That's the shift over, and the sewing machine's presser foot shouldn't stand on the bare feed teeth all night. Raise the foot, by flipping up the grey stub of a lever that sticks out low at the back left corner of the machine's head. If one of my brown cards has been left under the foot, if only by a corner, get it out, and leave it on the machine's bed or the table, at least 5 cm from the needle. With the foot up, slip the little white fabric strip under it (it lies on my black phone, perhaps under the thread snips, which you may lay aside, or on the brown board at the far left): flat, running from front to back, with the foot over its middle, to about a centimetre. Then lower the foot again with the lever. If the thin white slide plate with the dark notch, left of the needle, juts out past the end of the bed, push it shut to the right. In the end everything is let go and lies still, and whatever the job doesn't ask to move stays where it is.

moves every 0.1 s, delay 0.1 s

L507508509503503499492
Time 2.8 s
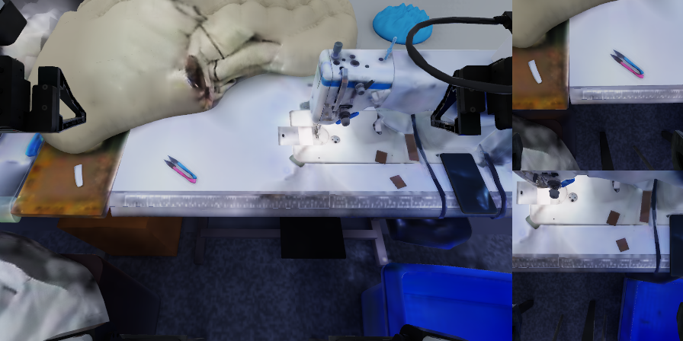C559 R568564306499589545600501501098 L432564308501588548600499500098

L515515518505506498492
L522520523507508498483
L528519524509510497486
L530518523509510495493
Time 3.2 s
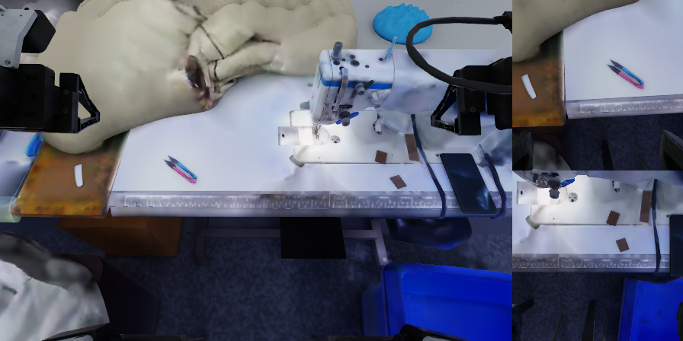C559 R568564306499589545600501501098 L435570315503585552600500494081

L523510513506507495500
L524510514506507495486
L526512520509508495486
L530517524510510495494
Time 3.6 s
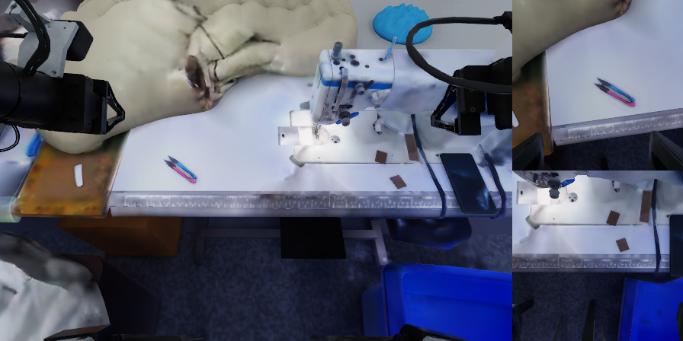C559 R568564306499589545600501501098 L442577324510580559599499485064

L523512513506507495500
L524512514505508495487
L526514520507509495486
L531521525508511495493
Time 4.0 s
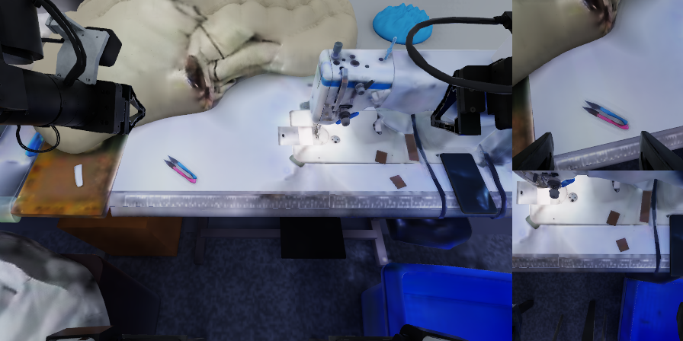C559 R568564306499589545600501501098 L447581329515575565598498479054

L524520515503508496500
L524521515502509496487
L526518521506510496487
L531522525507512495493
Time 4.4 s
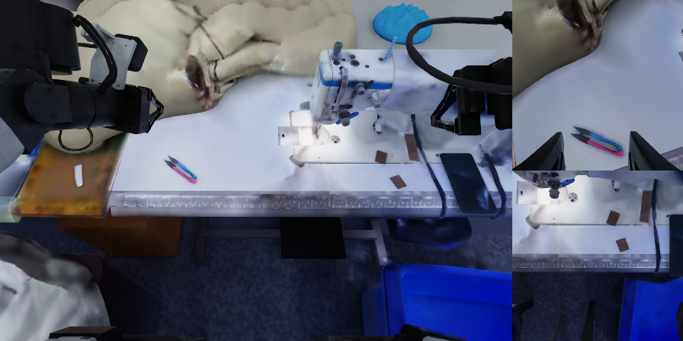C559 R568564306499589545600501501098 L453588337522569569596498472041

L525520514503510496500
L525520513503510496487
L528518519506511497487
L532524523507513497494
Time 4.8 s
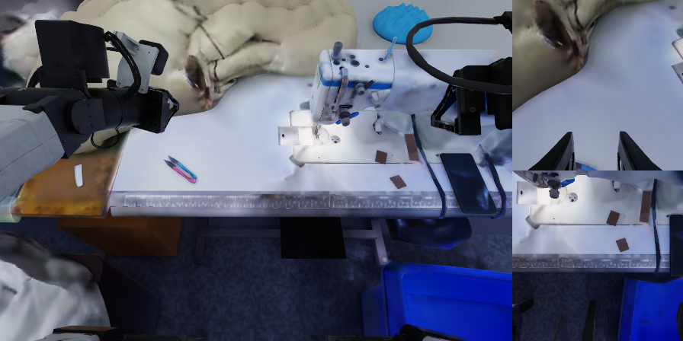C559 R568564306499589545600501501098 L460594344529563572594497465028

L525522513503510498500
L526521511503510497489
L530517516507511496489
L536523519508513496494
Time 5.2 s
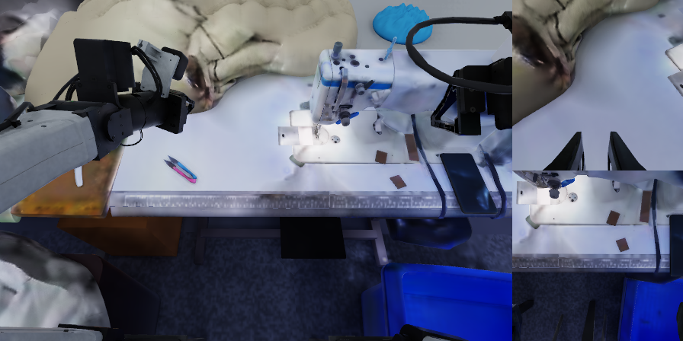C559 R568564306499589545600501501098 L466600352536557574590498457016

L528524509502511497500
L529523507502511497494
L533518511507511496494
L540523513508513495500
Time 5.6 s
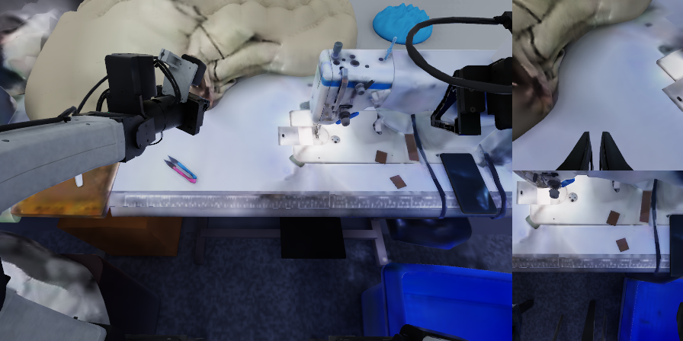C559 R568564306499589545600501501098 L474606358544549575587499450007

L531524504502511497500
L531524502502510496500
L535517505506510494500
L543523506506512494500
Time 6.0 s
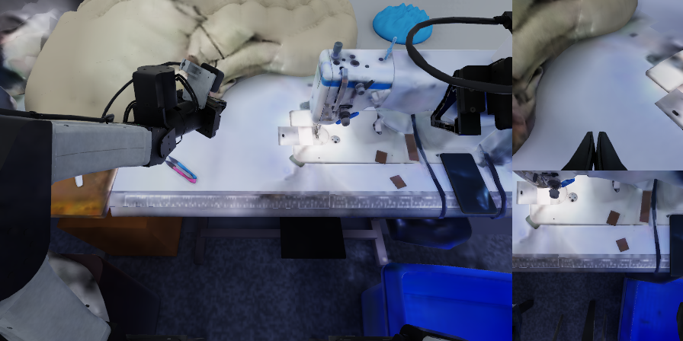C559 R568564306499589545600501501098 L483612362552541575582500443005

L533523500501510495500
L534519500502509494495
L537509504507509492495
L545515503507510492500
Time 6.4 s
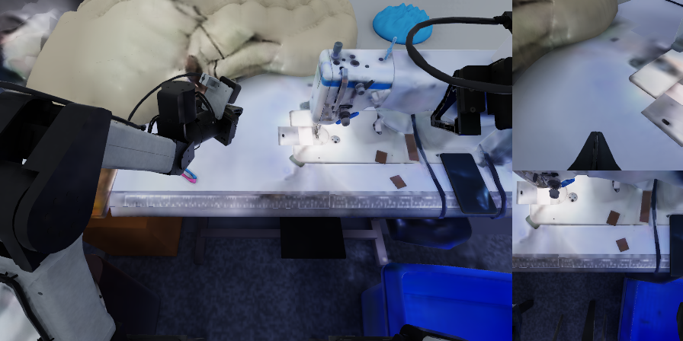C559 R568564306499589545600501501098 L492619363560534573577501436000

L536514501503509494500
L536510503504508494500
L538505507507508492500
L546509507508510491500
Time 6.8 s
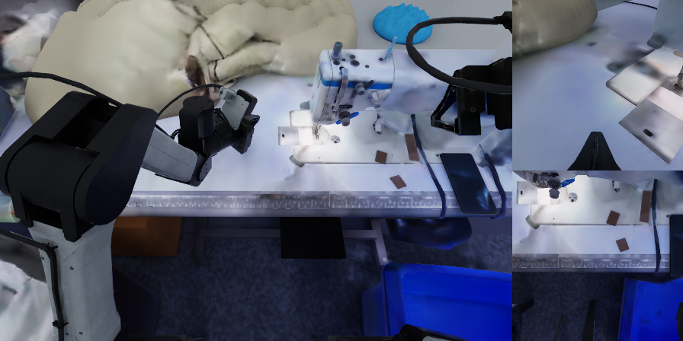C559 R568564306499589545600501501098 L502625363566527570572500431000

L535511502503508493500
L536508503502507494500
L538500507504506494500
L539497509505506495500
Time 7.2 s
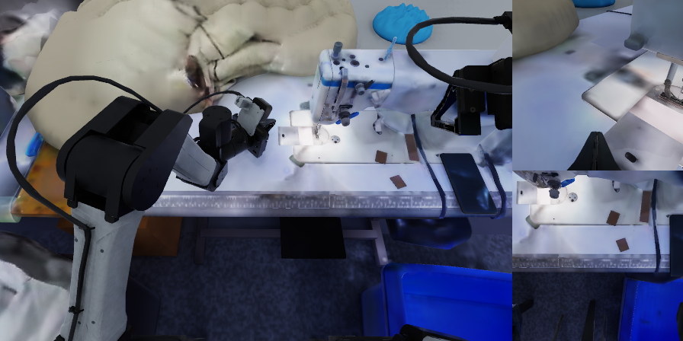C559 R568564306499589545600501501098 L513630365572520566568499427000

L535499507503504496500
L528496509502502497500
L524494510502501498500
L520495509
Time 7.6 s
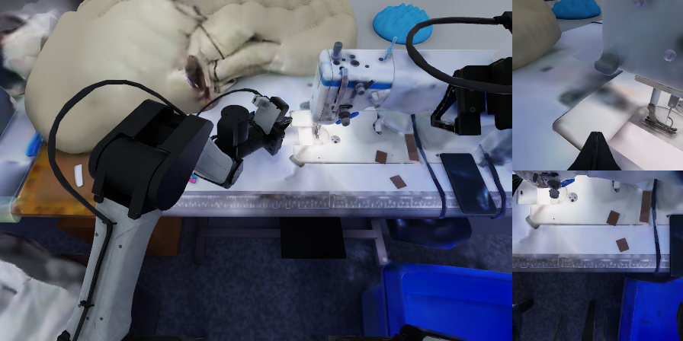C559 R568564306499589545600501501098 L524630366576516563564500423000

L518498508
L515500507
L515500506
L514499506
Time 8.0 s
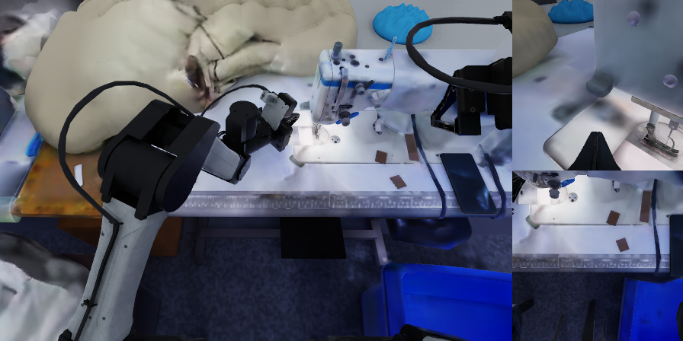C559 R568564306499589545600501501098 L527629368576515563564500423000

L515499506
L515499506
L512500505
L509500504
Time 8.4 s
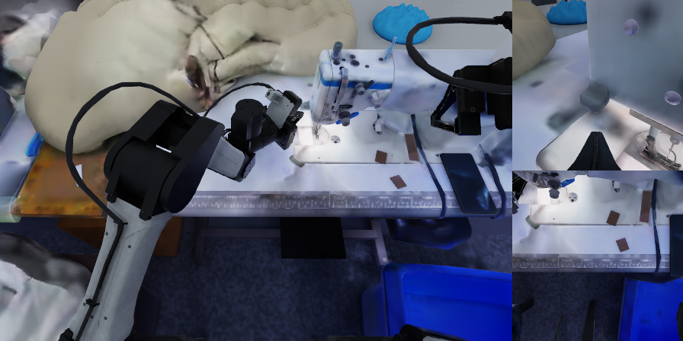C559 R568564306499589545600501501098 L529629369576515563564500423000

L507500503
L506500503
L506500503
L506500501
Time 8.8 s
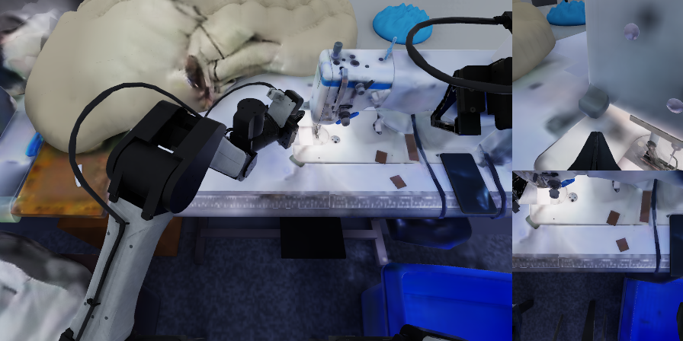C559 R568564306499589545600501501098 L530629370576515563564500423000

L504500500
L502500500
hold
hold
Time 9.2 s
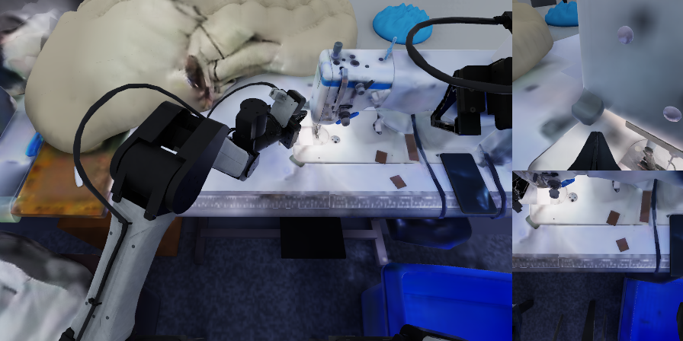C559 R568564306499589545600501501098 L532629370576515563564500423000

hold
L499494502
L499487504
L498479504
L496468504
L496459504504500498500
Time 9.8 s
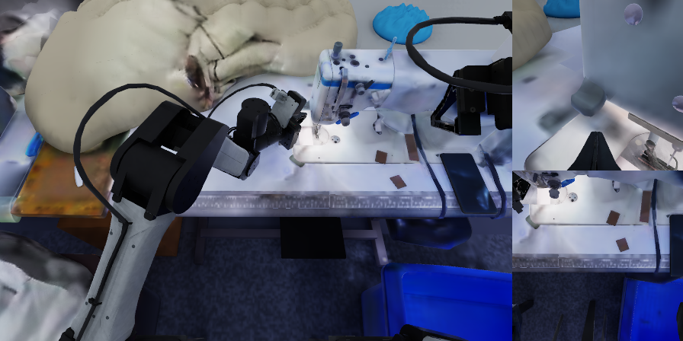C559 R568564306499589545600501501098 L532632370576519562564498423000

L497448505506499497500
L497450505507499497500
L497458504506499497500
L496469503504500498500
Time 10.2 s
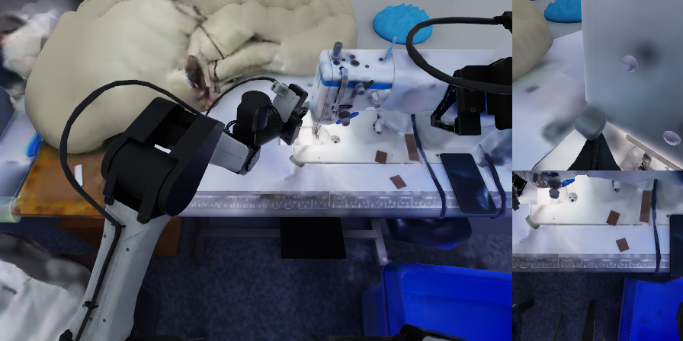C559 R568564306499589545600501501098 L532627370576519562564498423000

L496469503505500497500
L496469503505500497500
L496468503505499497500
L498470502505500497500
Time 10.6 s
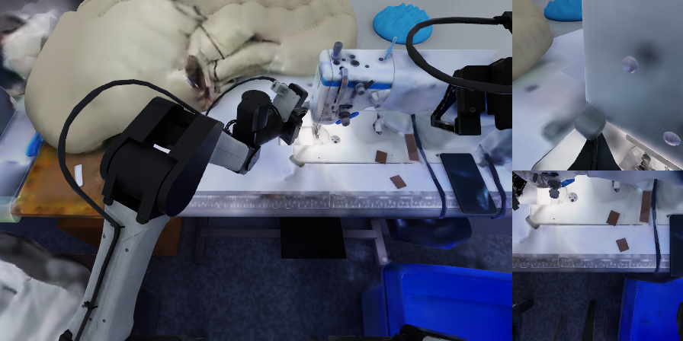C559 R568564306499589545600501501098 L532627370576520562564498423000

L499471502505500497500
L500474502505501498500
L502478502505501498500
L502484501504501498500
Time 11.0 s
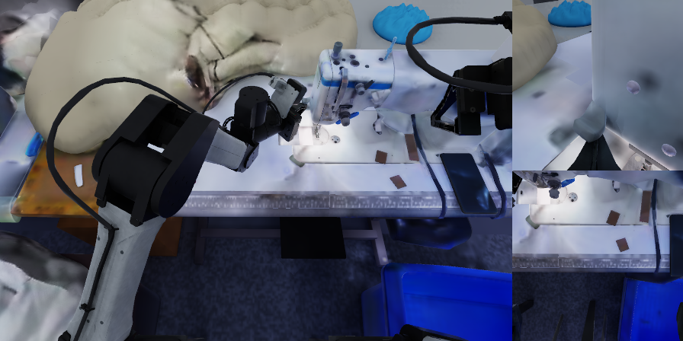C559 R568564306499589545600501501098 L531622370575518563565498424000

L502496500
L501503500
L501503500
L501503500
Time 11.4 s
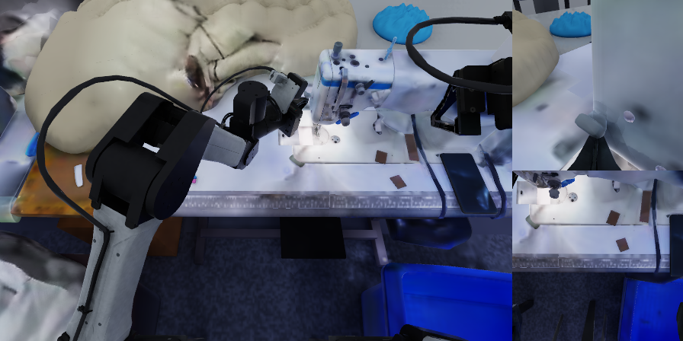C559 R568564306499589545600501501098 L531619371576515564564499424000

L501503500
L501503500
L501503500
L501503500
L501503500
L501503500
L501503500
L501503500
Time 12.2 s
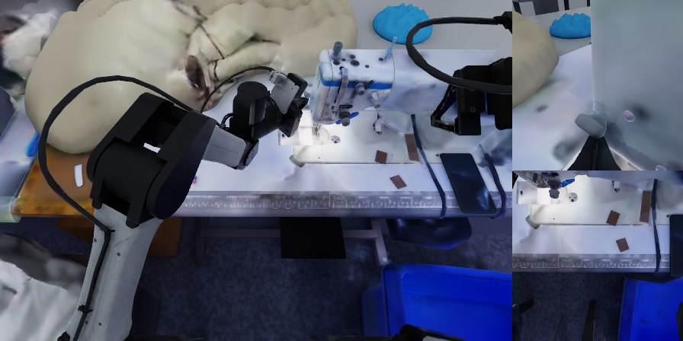C559 R568564306499589545600501501098 L531619371576515563564499423000

L489503496
L477503491
L466502484
L457503482496498502500
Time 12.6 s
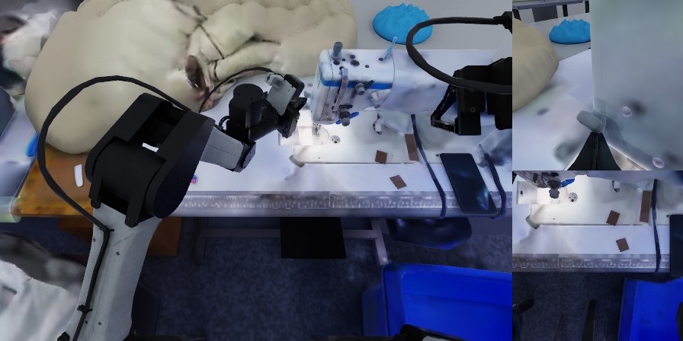C559 R568564306499589545600501501098 L528617369577511563563501422000

L452508481494497503500
L465516484493497504500
L466523482491495505514
L462526479490492505507
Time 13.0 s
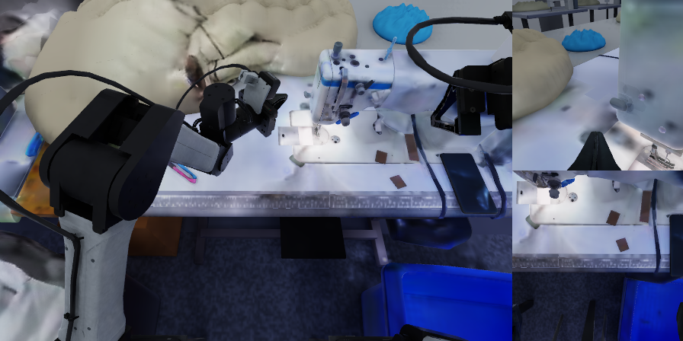C559 R568564306499589545600501501098 L516612366576508565565501424002

L455524477490490504500
L462521484492491504500
L461523485491488504500
L458526482490486504500
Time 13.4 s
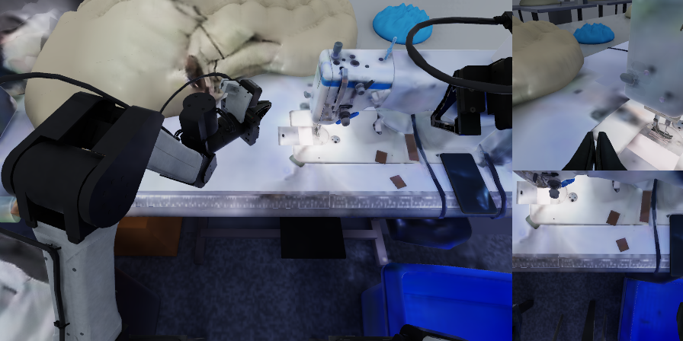C559 R568564306499589545600501501098 L507613362572510568569500427004

L451528480488483504500
L459526486489485504500
L458525486489484503507
L455526483489483503507
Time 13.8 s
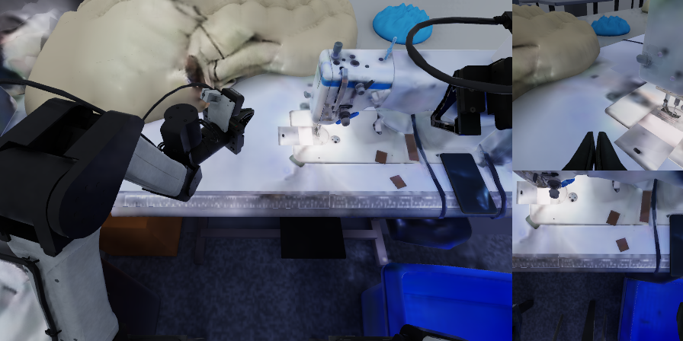C559 R568564306499589545600501501098 L496614357565512575575500434006

L448529480488480503500
L458526484489483502500
L458527483489484502505
L454528480488483502505
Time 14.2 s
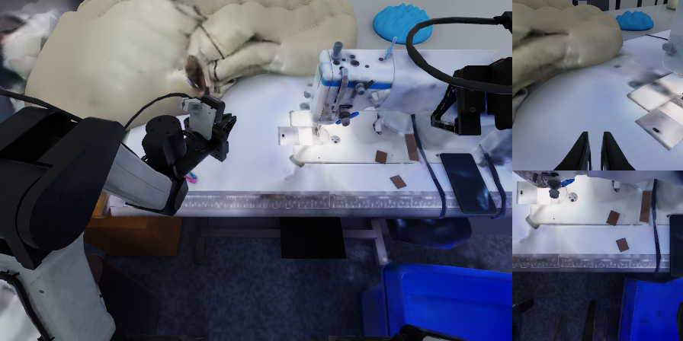C559 R568564306499589545600501501098 L486615354555514582583499444012

L447529477487481502500
L458526482488484502500
L459526481489484502500
L456528478488483502500
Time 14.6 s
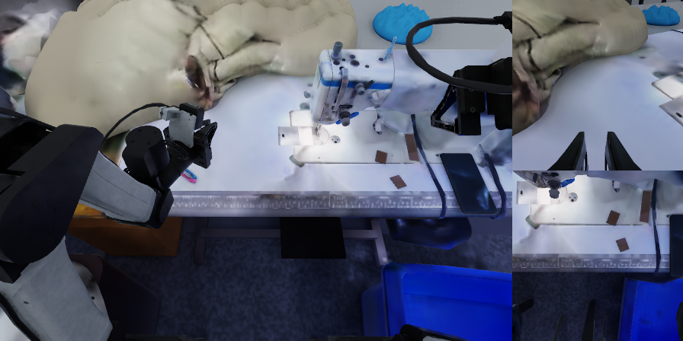C559 R568564306499589545600501501098 L474616351545517588589497455015

L448530474487481502500
L459527478488484501500
L459526478489484501508
L457528475488483501508
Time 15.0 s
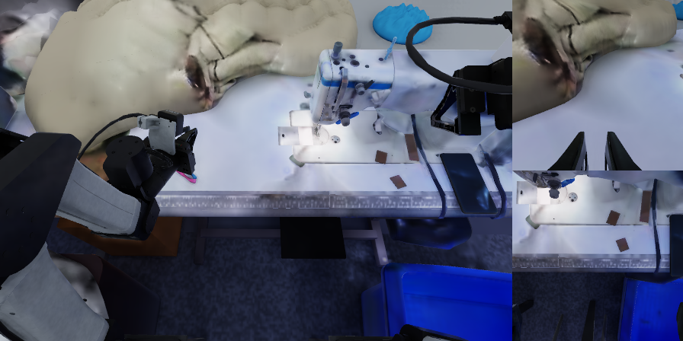C559 R568564306499589545600501501098 L463618347533520592594497467017

L449530472487481501500
L461527476488484501500
L461527475488485501505
L458528472488484500505
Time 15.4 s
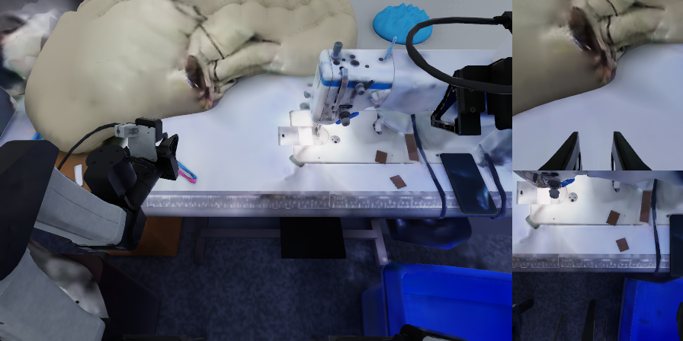C559 R568564306499589545600501501098 L451619344521522595598497479024

L451531469487482500500
L464530473487485500500
L465528473488485500500
L461529470487484500500
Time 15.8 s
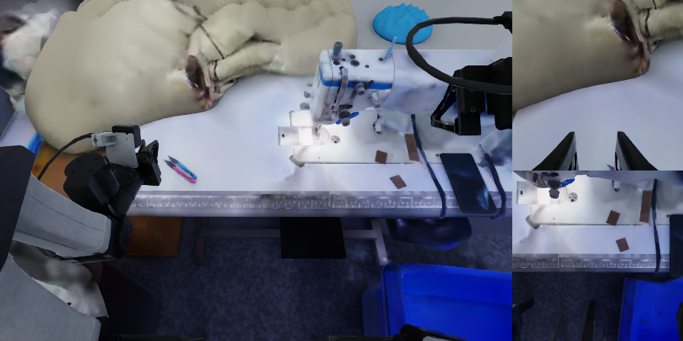C559 R568564306499589545600501501098 L439620340509525597600497492027

L454532466486482499500
L466531470486485499500
L467532470486486499508
L464532468486485499508
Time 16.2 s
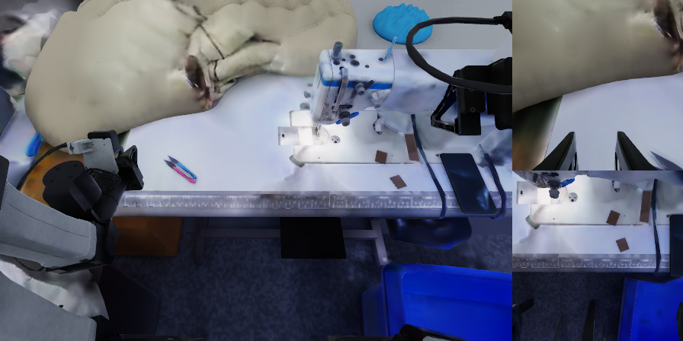C559 R568564306499589545600501501098 L427621336495527596600497506031

L456533464486482499500
L470532468487486499500
L470532468486486499500
L469532468486486498500
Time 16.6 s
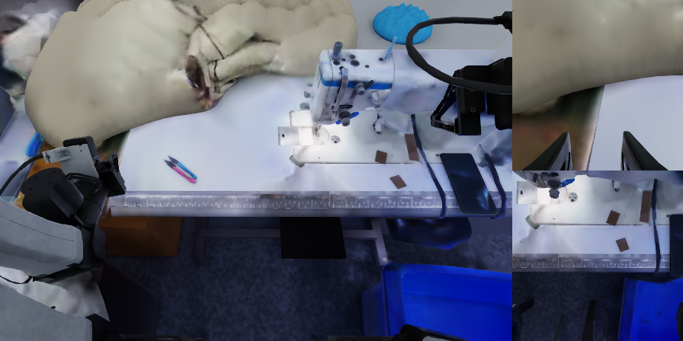C559 R568564306499589545600501501098 L416622333484529594598497518035

L467532467486486498500
L473529469487487498500
L484528474488491498500
L486526476488491499507
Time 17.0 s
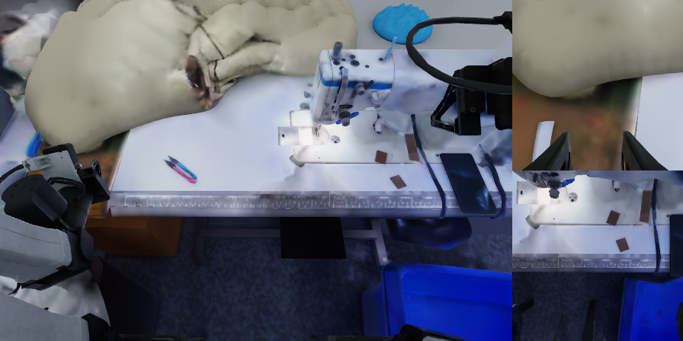C559 R568564306499589545600501501098 L406624328474533591596497529035

L487526476488491498507
L486526476489491498500
L487524478490492499500
L489524479490492499500
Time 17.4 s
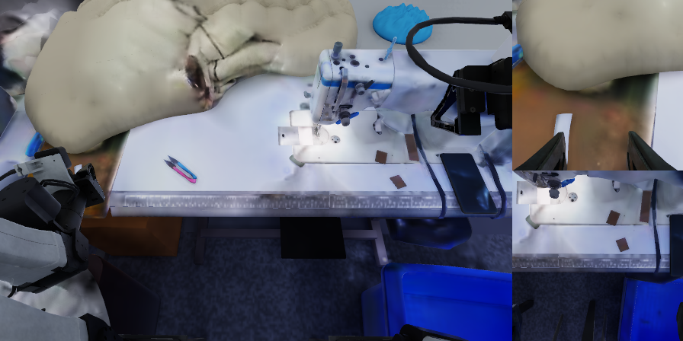C559 R568564306499589545600501501098 L402626326470534589594497533041

L490524480490493498500
L490525480490493498500
L490525480490493498500
L493525481489494498500
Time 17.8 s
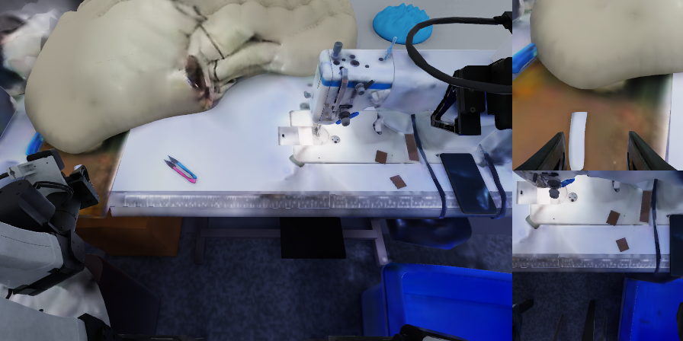C559 R568564306499589545600501501098 L399626325467534588593498536041

L496525483490494497500
L497525484490495497500
L498524484490495497500
L498524484490495497500
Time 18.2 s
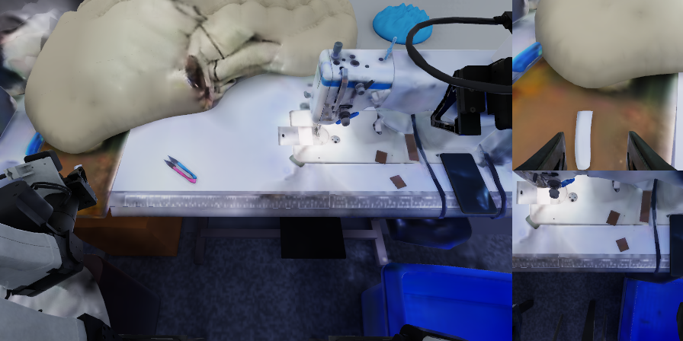C559 R568564306499589545600501501098 L398626324466535587593499537041

L498524484490495497500
L499519486492496498500
L501516489494497498500
L502513491495499498500
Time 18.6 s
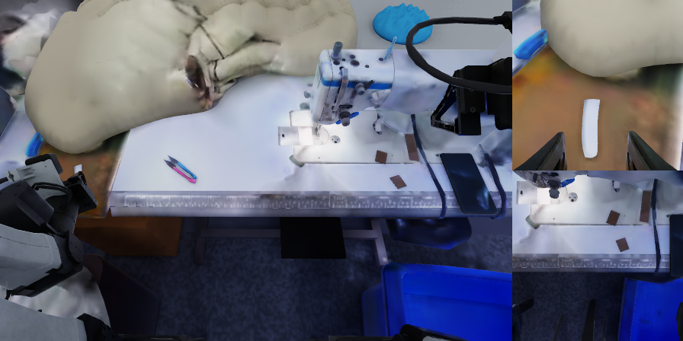C559 R568564306499589545600501501098 L397629322463539584592500540041

L503511493497500498500
L502507496
L502504499
L501499501
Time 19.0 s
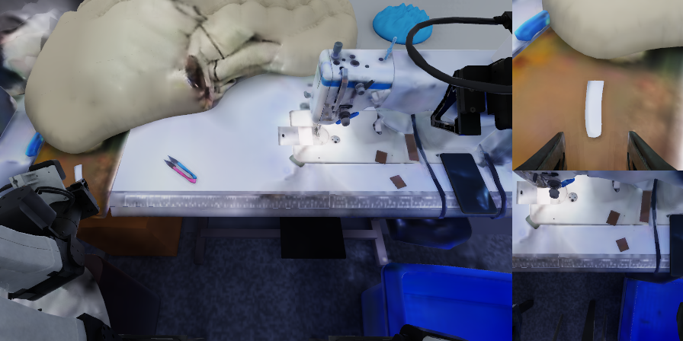C559 R568564306499589545600501501098 L397632320463543582591500541041

L501498501
hold
hold
hold
